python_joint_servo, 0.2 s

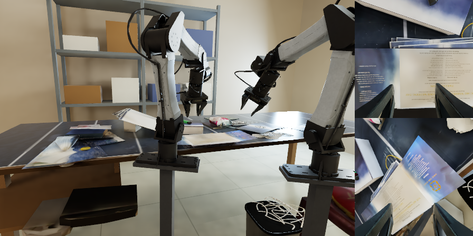R joints 25 80 59 -38 -8 51, 303 -58 151, 40 35 -84, -28 -83 -48, 49. L joints -17 77 59 -59 -10 -45, 264 180 132, 27 10 -96, 49 -87 4, 50. Camera -602 85 275, 97 18 -19, 19 -98 1
right.servo_j([0.443, 1.388, 1.028, -0.663, -0.145, 0.882])
right.gripper.move(0.049)
left.servo_j([-0.299, 1.335, 1.028, -1.025, -0.179, -0.794])
left.gripper.move(0.050)

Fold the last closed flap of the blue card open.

right.servo_j([0.443, 1.372, 1.019, -0.678, -0.155, 0.882])
right.gripper.move(0.050)
left.servo_j([-0.303, 1.267, 1.010, -1.018, -0.239, -0.782])
